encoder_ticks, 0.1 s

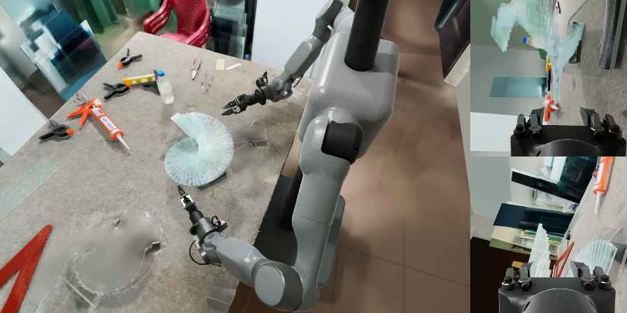R joints -22 24 -69 99 131 13 -48, 422 -87 182, 60 80 2, 23 -15 -96, 58. L joints 67 -25 13 -85 42 -14 -38, 444 291 92, 79 -59 -17, -20 1 -98, 58. Camera 67 662 1097, 20 -50 -84, -93 -38 0
1794,2319,1264,3170,3540,2196,1501,58,2805,1768,2194,1084,2524,1886,1616,58

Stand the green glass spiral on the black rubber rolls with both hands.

1793,2314,1263,3170,3538,2193,1496,59,2807,1772,2192,1086,2522,1885,1612,59
